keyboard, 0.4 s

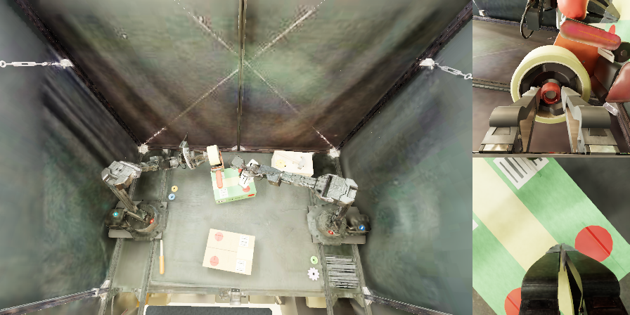R 26 1039 404, -46 86 24, 47 1 88, 0. L -139 943 473, 97 -6 21, 9 99 -11, 23. Camera 1137, 1 90 44, 100 -1 0

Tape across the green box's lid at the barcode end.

L> a2 f13 s7 x23
